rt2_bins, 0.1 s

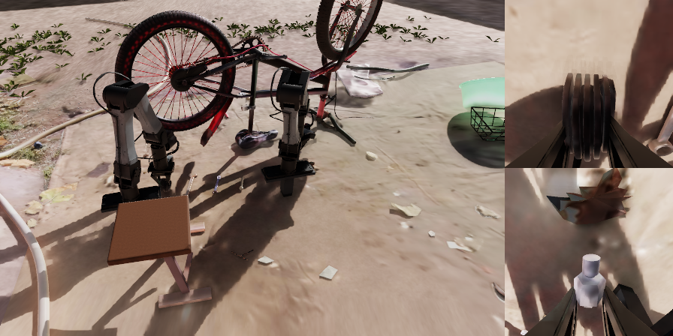R 125 -388 122, -3 2 -100, -91 -42 2, 26. L 171 195 41, 0 3 -100, -26 -97 -3, 36. Camera -1000 119 951, 77 -21 -60, -27 -96 0

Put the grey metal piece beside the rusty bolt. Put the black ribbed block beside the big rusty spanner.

0 131 139 128 128 128 139 255 128 128 127 128 127 127 255
